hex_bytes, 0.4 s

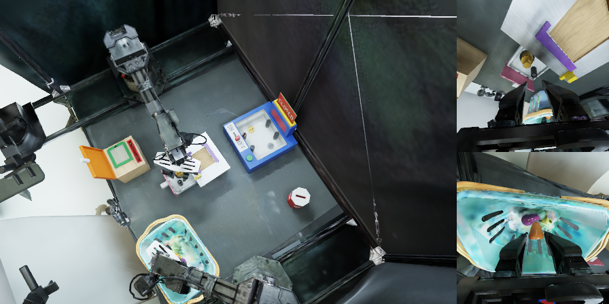R -175 1090 -35, -2 100 0, -71 -2 70, 33. L -175 1088 244, -4 98 -20, 98 0 -22, 32. Camera 1193, 0 95 30, 100 0 0

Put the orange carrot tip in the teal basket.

7FD7FD93080080080090B8037FA80F8038097FE72C
